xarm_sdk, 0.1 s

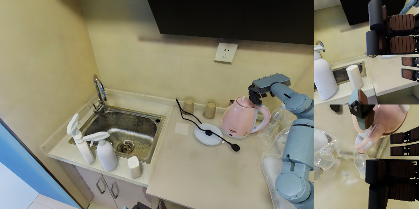R 634 -503 246, -21 -31 -93, -81 59 -2, 53, tips -74 -70 111, -84 -133 118, -62 -146 116, -14 -82 62, 6 -92 53. L 225 60 111, 97 15 -17, 17 -98 8, 93, tips -76 63 115, -95 168 113, -72 180 110, -12 82 60, 8 92 53. Base. Camera 57 1 686, 78 0 -63, 0 -100 0
right.set_servo_cartesian([634.0, -502.6, 245.7, -179.1, -21.9, -126.2])
right.set_gripper_position(310)
right.move_thumb(-73.7, -69.8, 110.9)
right.move_index(-84.1, -132.7, 117.9)
right.move_middle(-61.6, -145.5, 115.5)
right.move_ring(-14.1, -81.5, 61.8)
right.move_little(5.5, -91.9, 52.9)
left.set_servo_cartesian([224.9, 60.0, 111.1, 153.8, -79.2, 35.6])
left.set_gripper_position(538)
left.move_thumb(-75.6, 62.6, 114.9)
left.move_index(-95.5, 167.7, 113.0)
left.move_middle(-71.5, 180.3, 110.0)
left.move_ring(-12.0, 81.9, 60.0)
left.move_little(8.4, 91.7, 53.0)
base.move(0.0, 0.0, 0.0)

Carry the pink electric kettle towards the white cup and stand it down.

right.set_servo_cartesian([627.8, -509.2, 239.6, -179.2, -22.0, -126.1])
right.set_gripper_position(323)
right.move_thumb(-73.6, -70.1, 110.7)
right.move_index(-84.1, -132.6, 117.9)
right.move_middle(-61.6, -145.4, 115.5)
right.move_ring(-14.1, -81.4, 61.6)
right.move_little(5.5, -91.8, 52.6)
left.set_servo_cartesian([225.0, 60.0, 111.2, 153.8, -79.2, 35.7])
left.set_gripper_position(558)
left.move_thumb(-75.3, 63.2, 114.6)
left.move_middle(-71.5, 180.2, 110.0)
left.move_ring(-12.0, 82.0, 60.1)
left.move_little(8.4, 91.6, 52.7)
